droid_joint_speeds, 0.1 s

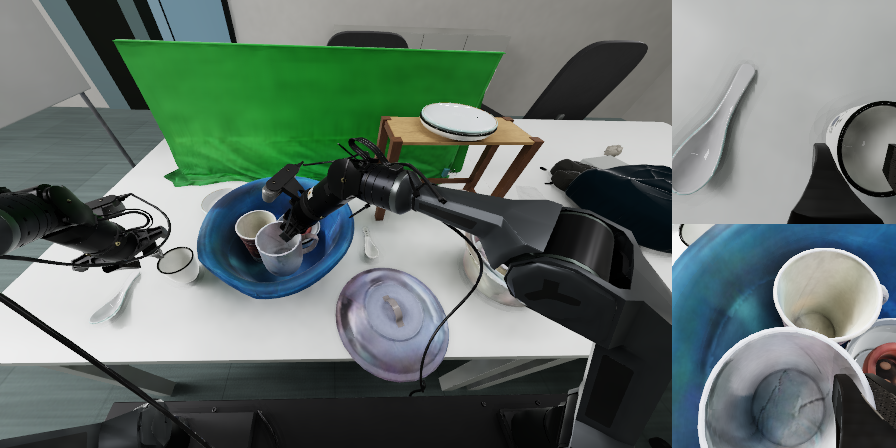R joints 45 121 -103 23 41 -33, 353 137 152, 23 59 -77, 91 -41 -4, 10. L joints 27 84 -52 -6 41 0, 291 435 112, 33 10 -94, 51 -85 9, 38. Camera 6 43 527, 68 -3 -73, -1 -100 3

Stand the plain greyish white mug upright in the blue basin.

[0.01, 0.04, 0.05, 0.04, -0.09, -0.06, 1.00, 0.00, 0.00, 0.00, 0.00, 0.00, 0.00, 0.62]
